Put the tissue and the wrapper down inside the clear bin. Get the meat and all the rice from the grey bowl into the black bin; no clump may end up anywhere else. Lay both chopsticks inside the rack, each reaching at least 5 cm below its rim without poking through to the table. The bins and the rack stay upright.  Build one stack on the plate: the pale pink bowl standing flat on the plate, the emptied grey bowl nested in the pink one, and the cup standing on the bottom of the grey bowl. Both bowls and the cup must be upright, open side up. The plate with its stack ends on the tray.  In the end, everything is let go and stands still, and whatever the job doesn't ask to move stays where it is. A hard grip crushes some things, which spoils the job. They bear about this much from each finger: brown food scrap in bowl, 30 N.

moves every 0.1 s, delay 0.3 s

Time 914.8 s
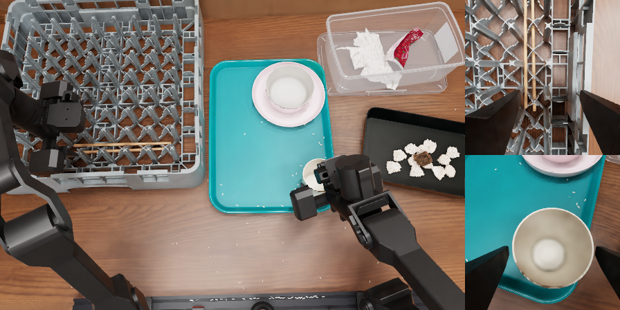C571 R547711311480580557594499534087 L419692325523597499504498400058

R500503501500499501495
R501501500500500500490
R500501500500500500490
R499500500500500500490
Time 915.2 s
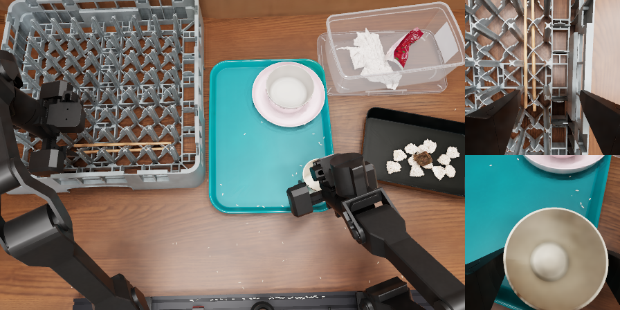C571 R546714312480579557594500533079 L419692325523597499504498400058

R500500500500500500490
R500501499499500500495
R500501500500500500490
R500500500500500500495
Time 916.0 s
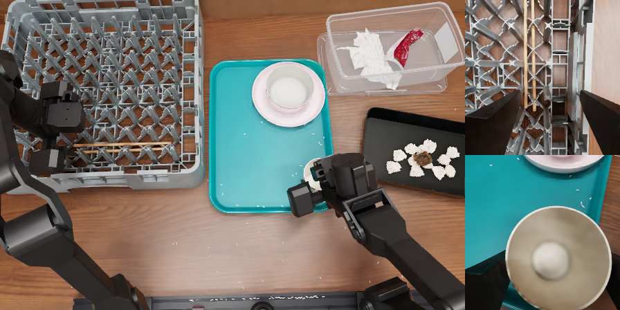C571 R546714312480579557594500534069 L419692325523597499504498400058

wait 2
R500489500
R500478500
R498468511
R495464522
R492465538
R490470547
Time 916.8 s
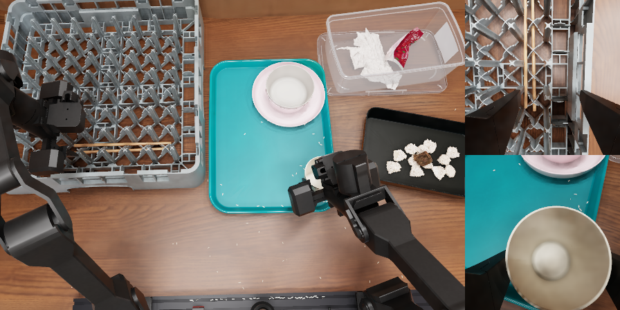C571 R546708314480580557594500533069 L419692325523597499504498400058

R488478553
R488484555
R487490557
R488494557
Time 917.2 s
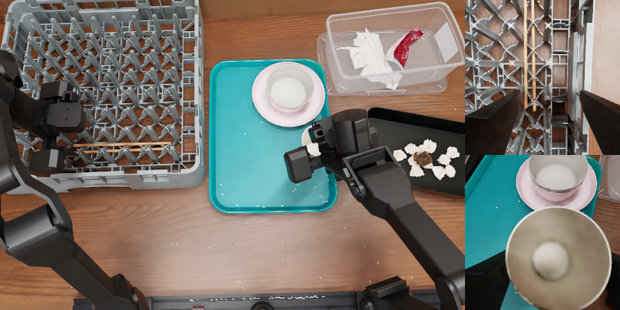C571 R542696331480580557594500533069 L419692325523597499504498400058

R487496557
R487496556
R489502548501500500500
R491509540
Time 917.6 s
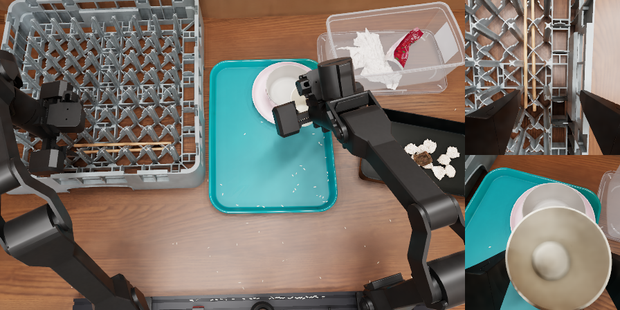C571 R537695354480580557594500533069 L419692325523597499504498400058

R495519525
R496524514
R499525505
R500524502
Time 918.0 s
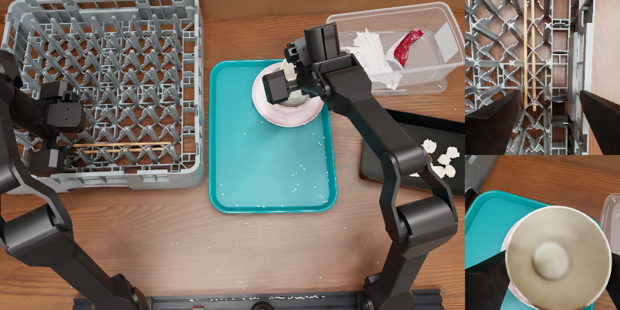C571 R534699370480580557594500533069 L419692325523597499504498400058

R499519501
R500516501
R499507501
hold
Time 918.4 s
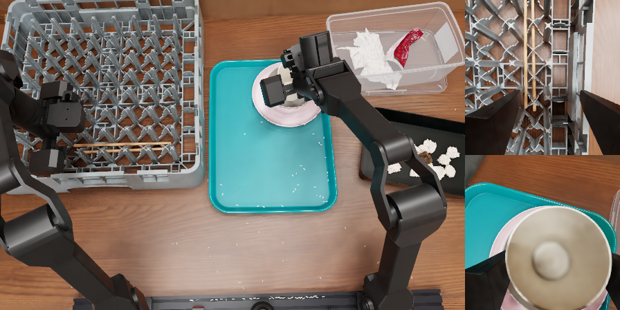C571 R533709371480580557594500533069 L419692325523597499504498400058

hold
hold
hold
hold
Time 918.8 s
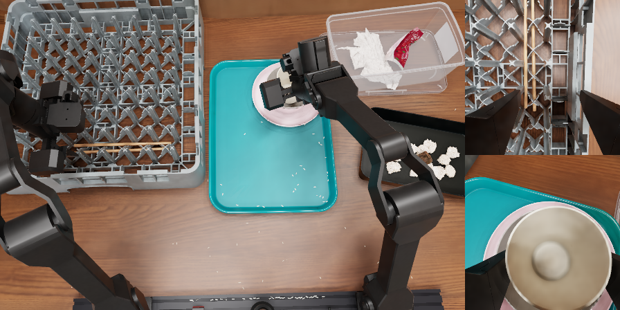C571 R533711371480580557594500533069 L419692325523597499504498400058

hold
R500499500501500500517
R500500500501500500517
R500500500500500500511
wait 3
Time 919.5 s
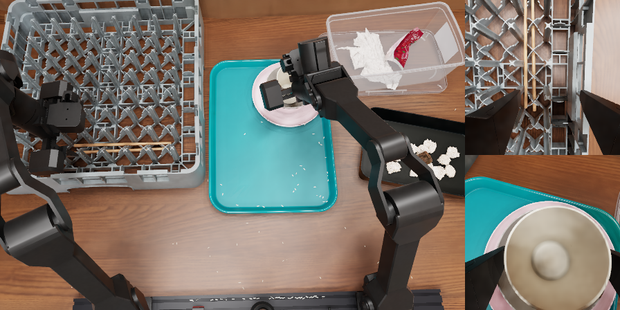C571 R533711371480579557594500533086 L419692325523597499504498400058

hold
R502490494
R505479488
R507472481
R507472478
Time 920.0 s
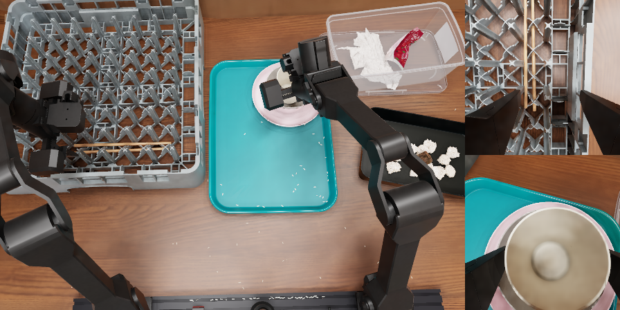C571 R534710371480580557594500533086 L419692325523597499504498400058

R511474469
R514476461
R515482457
R515484457
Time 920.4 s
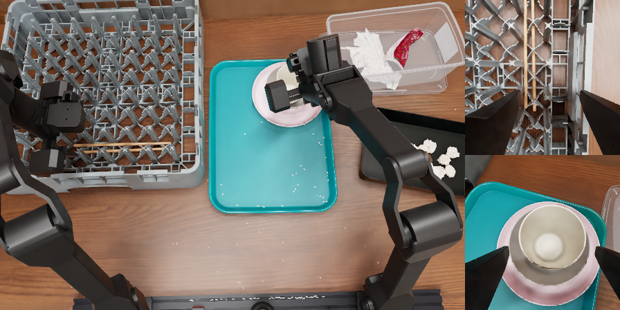C571 R537698362480579557594500533086 L419692325523597499504498400058

R512489466
R509492475
R504497488
R501498496
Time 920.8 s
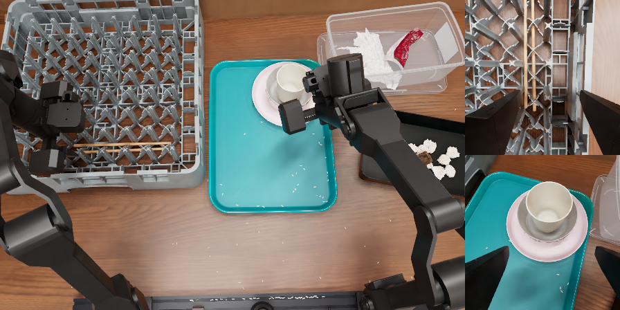C571 R542691346480579558594500533086 L419692325523597499504498400058

hold
hold
hold
hold
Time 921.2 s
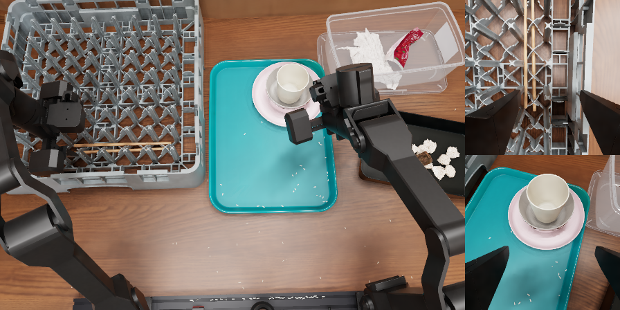C571 R544690343480579558594500533086 L419692325523597499504498400058

hold
hold
hold
hold
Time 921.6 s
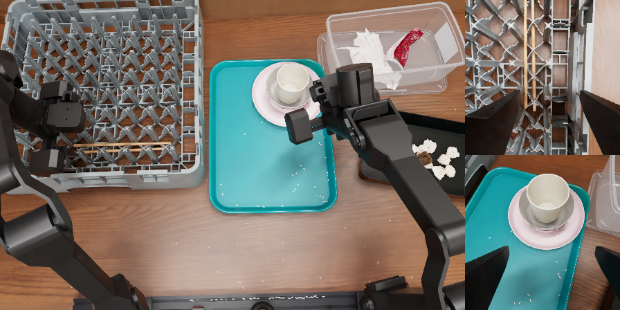C571 R544690343480579557594500533086 L419692325523597499504498400058

hold
hold
hold
hold
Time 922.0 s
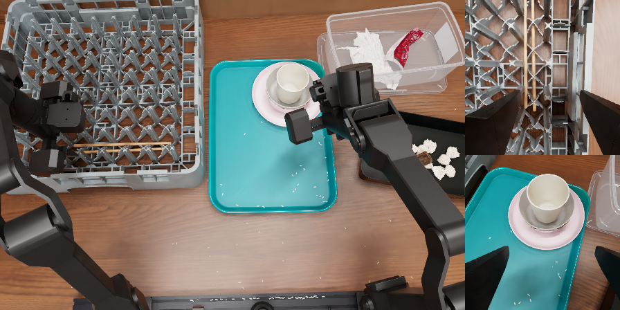C571 R544690343480579558594500533086 L419692325523597499504498400059

hold
hold
hold
hold
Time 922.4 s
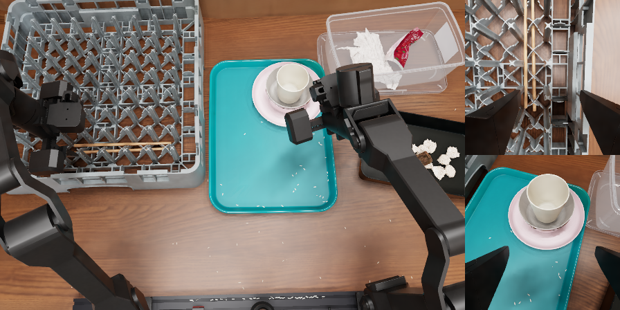C571 R544689343480579558594500533086 L419692325523597499504498400059

done
